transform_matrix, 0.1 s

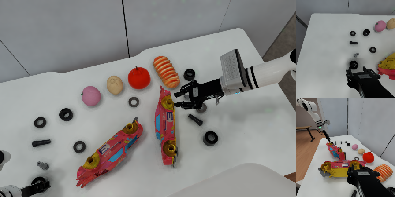R 396 -127 123, 22 79 -57, 95 -29 -4, 30. L 272 334 65, 26 0 -97, 1 -100 0, 58. Camera 122 48 748, 43 -12 -89, -28 -96 0
right matrix: 0.200 0.955 0.219 0.396 0.539 -0.294 0.790 -0.127 0.818 -0.040 -0.573 0.123; gripper: 0.030
left matrix: 0.965 0.008 0.261 0.272 0.008 -1.000 0.002 0.334 0.261 0.000 -0.965 0.065; gripper: 0.058

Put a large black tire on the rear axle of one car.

right matrix: 0.310 0.926 0.217 0.392 0.568 -0.363 0.738 -0.137 0.762 -0.105 -0.639 0.140
left matrix: 0.966 0.016 0.259 0.269 0.016 -1.000 0.000 0.336 0.259 0.004 -0.966 0.061
